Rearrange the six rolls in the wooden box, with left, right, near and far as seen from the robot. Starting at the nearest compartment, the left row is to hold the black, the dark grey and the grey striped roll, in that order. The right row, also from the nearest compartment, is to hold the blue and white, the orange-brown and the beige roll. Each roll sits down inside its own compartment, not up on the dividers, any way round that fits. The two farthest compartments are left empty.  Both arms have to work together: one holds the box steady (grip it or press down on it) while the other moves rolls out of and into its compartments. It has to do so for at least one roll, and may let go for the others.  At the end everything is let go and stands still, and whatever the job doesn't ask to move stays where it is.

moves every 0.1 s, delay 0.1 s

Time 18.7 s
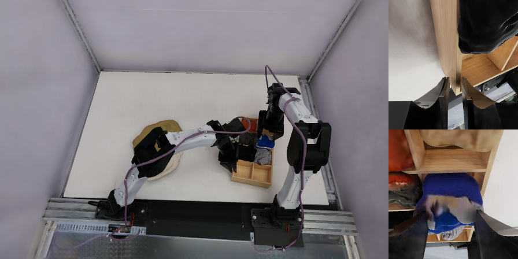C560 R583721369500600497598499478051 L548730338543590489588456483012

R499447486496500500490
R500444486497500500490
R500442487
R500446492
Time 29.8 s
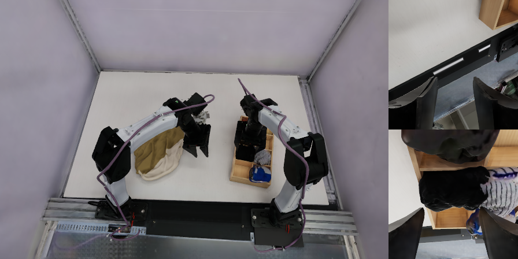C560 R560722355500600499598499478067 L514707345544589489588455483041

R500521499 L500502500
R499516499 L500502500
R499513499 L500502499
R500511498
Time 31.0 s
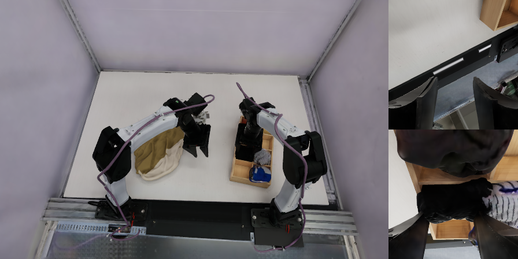C560 R560726355500600499597500477051 L514707345543589489588455483041

R504490486494501498490
R504469486494501498490
R504448488494500498490
R503429490496500499490
R502419492
R499437475
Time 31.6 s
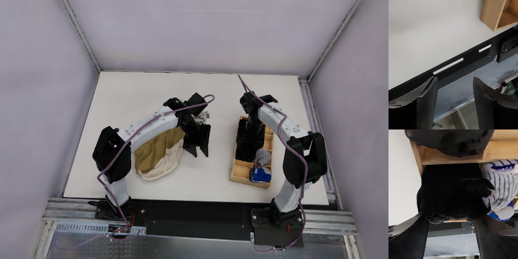C560 R560716355501600496597498477051 L514707345543589489588455483041

R497456457499500500490
R497473451
R496486453
R496495462501501500490
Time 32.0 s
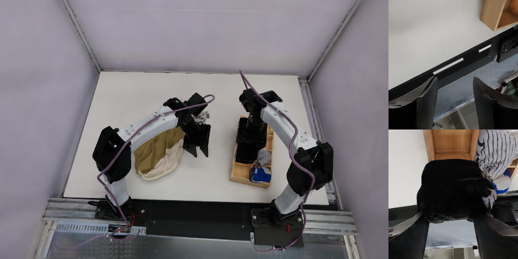C560 R557705347501600496598498478051 L514707345543589489588455483041

R495503468
R495501478503501501490
R496501491505502502490
R498502498505502503490
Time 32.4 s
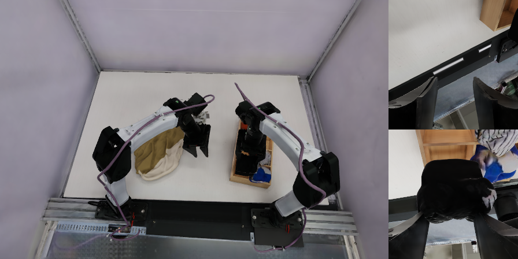C560 R556707336503600493598496479051 L514707345543589489588455483041

R499504500505501502490
R499503501504501502490
R498501501504500502490
R498500502505500502490
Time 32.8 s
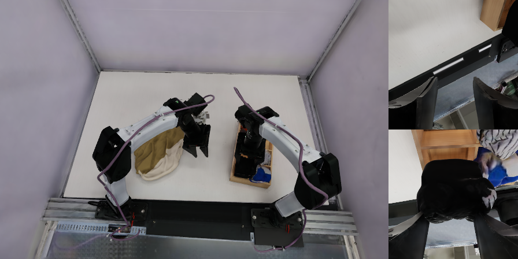C560 R556712335503600494597496477051 L514707345543590489588455483041

R499501501504500502490
R499501500504500502490
R500497501504500502490
R500494501504500502490
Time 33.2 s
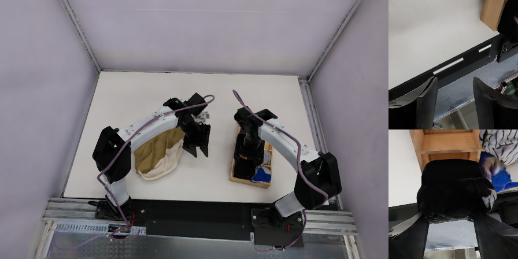C560 R556714335502600494597496477052 L514707345543590489588455483041

R500492501503500502490
R500491500503500502490
R500491500503500502490
R500491499503500502490
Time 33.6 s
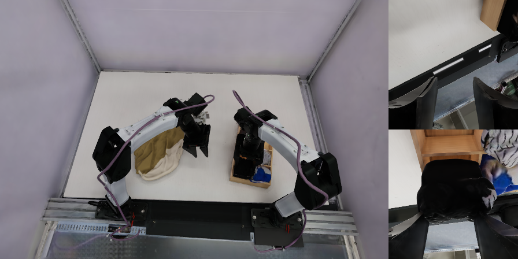C560 R555715335502600495597497477052 L514707345543590489588455483041

R500492499
R501495499
R501498499
hold
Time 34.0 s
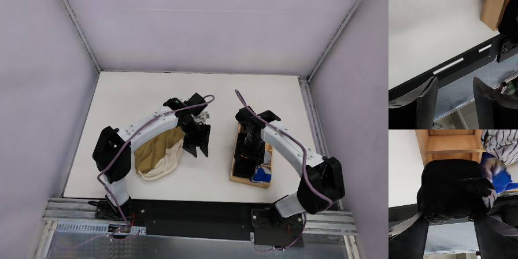C560 R555713336500600499597499477052 L514707345543590489588455483041

hold
R500503500
R499507502500499500490
R498511503
R498516504
R498523506501500501490
R498528507
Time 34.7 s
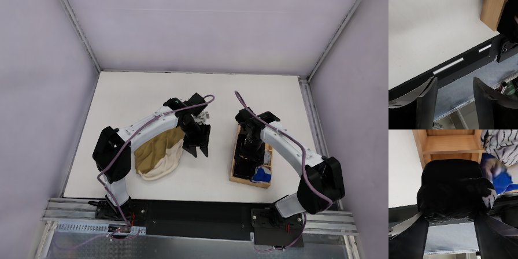C560 R556715335500600498597499477052 L514707345543590489588455483041

R498532505
R498531504
R498525503500499500490
R498518502
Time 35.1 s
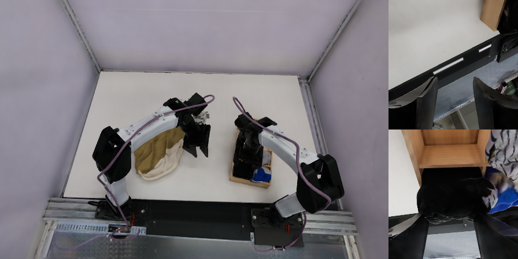C560 R556723335500600499597500477052 L514707345543590489588455483041

R498511503499499499520
R499508503499499500520
R499507503499500500519
R499506503
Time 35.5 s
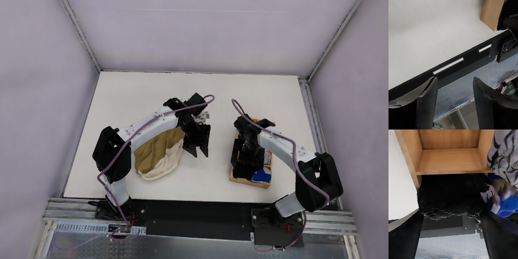C560 R556724335500600498597499477070 L514707345543590489588455483041

R499506503
R499505503
R499504502
R501495498499499499500
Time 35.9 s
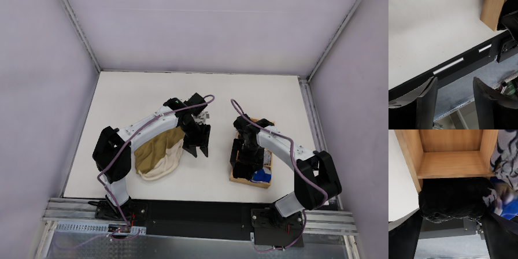C560 R555725336500600498597499477070 L514707345543590489588456483041

R503487494498499498500
R504476492497499498500
R505465492497500498500
R504457496
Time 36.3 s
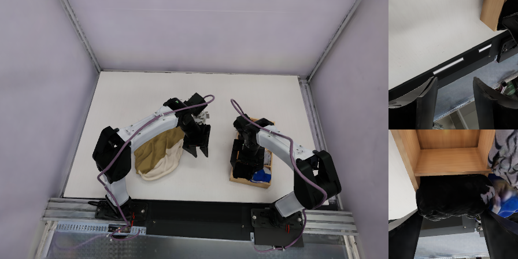C560 R556724334501600495597497477070 L514707345543590489588456483041

R503454496
R507465509
R510476522
R513487534
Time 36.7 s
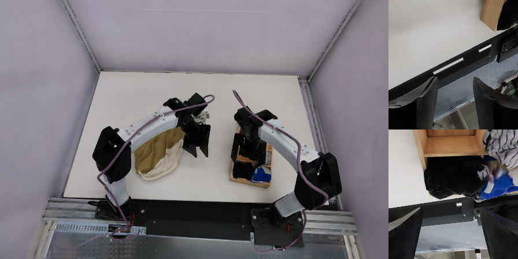C560 R556713338501600496597498477070 L514707345543590489588456483041

R511495527
R510497529500498499500
R510495532
R510493544
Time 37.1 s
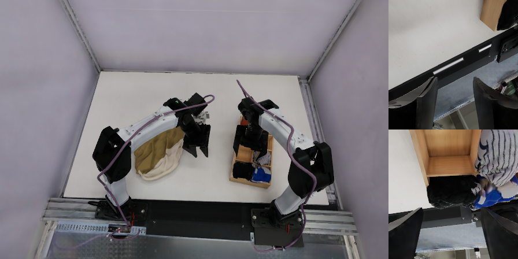C560 R558714346501600494597497477070 L514707345543590489588456483041

R509494534
R510495532
R511494533501499500500
R512494543
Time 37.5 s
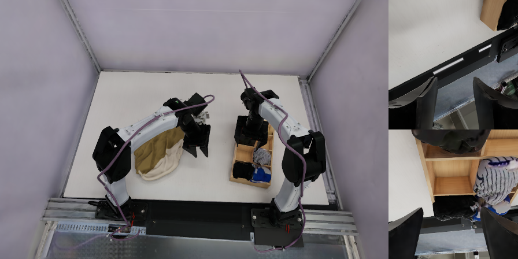C560 R560714359501600495597498477070 L514707345543590489588456483041

R511495532
R509504522
R506510514
R505513515
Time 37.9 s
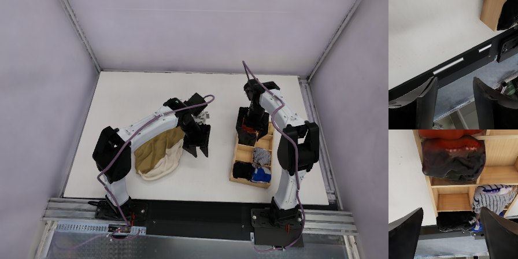C560 R563716368500600496597499477070 L514707345543590489588456483041

R505513518502500500500
R504508518504500500500
R503505515505500501500
R503504512504500500500
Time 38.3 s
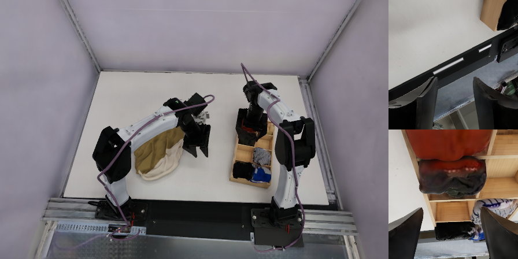C560 R563721371501600495597498478070 L514707345543590489588456483041

R503506508
R503508505
R504510502
R504511501
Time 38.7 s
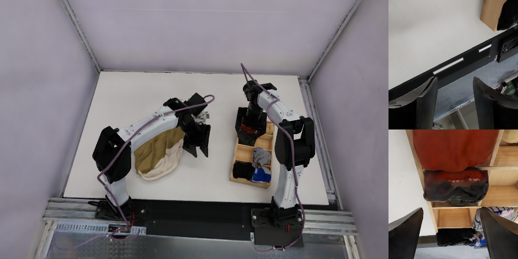C560 R563723372500600497598499478070 L514707345543590489588456483041

R504509501
R504506502
R504503502
R504502501
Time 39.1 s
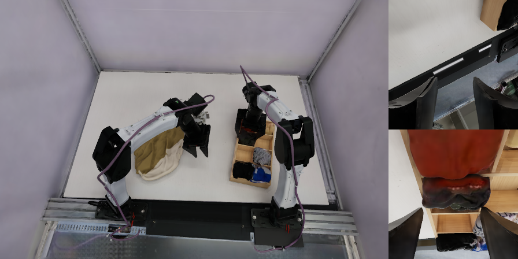C560 R563725372500600497598499478070 L514707345543590489588456483041

R504501501
R504501500
R504501500
R503501500
R503501500
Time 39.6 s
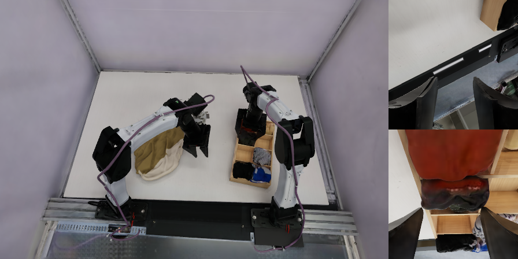C560 R564725373500600497597499477070 L514707345543590489588456483041

hold
hold
R501503501501500500484
R501507501501501500484
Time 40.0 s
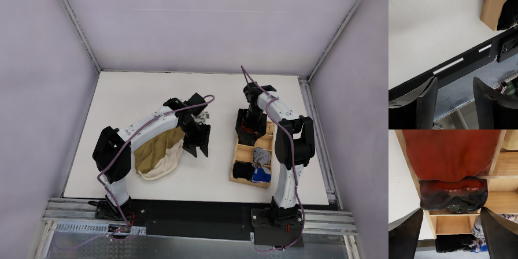C560 R564726373500600497597499478068 L514707345543590489588456483041

R500509502502501500488
R500510504
R500517504
R500524504
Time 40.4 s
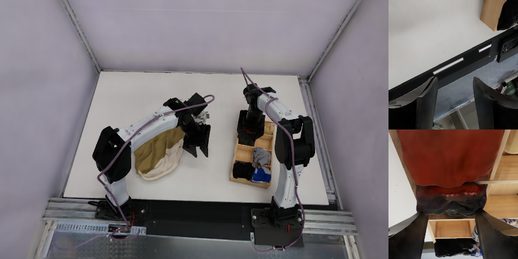C560 R564728373500600498597500478056 L514707345543590489588456483041

R500522504
R500517503
R500510503
R500505503
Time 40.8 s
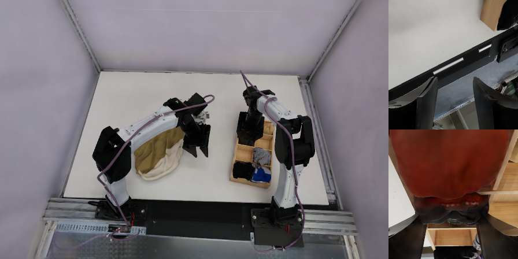C560 R564731373500600498597500477056 L514707345543590489588456483041

R500503503501501499460
R500503503501501500460
R500503503501501500460
R500503503501501500460
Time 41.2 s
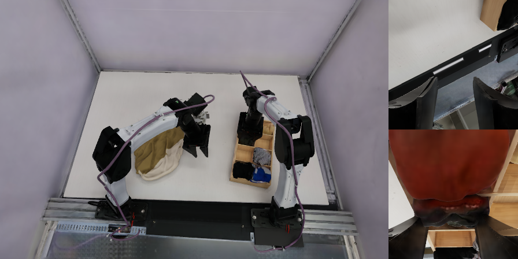C560 R564731373500600498597500477051 L514707345543590489588456483041

R500502503501501500460
R502494494497501499490
R504485486493501498490
R504464486493500498490
R503443488494500498490
R502427492496500499490
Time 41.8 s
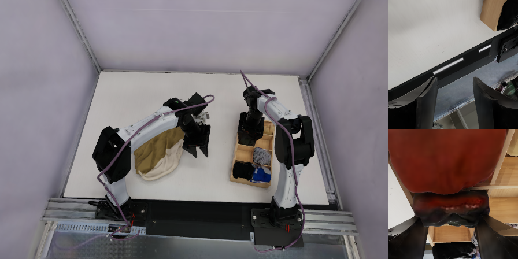C560 R565727371501600495597498477051 L514707345543590489588456483041

R501420491497500499490
R498438472497500499490
R494457454497500499490
R494475450497500499490
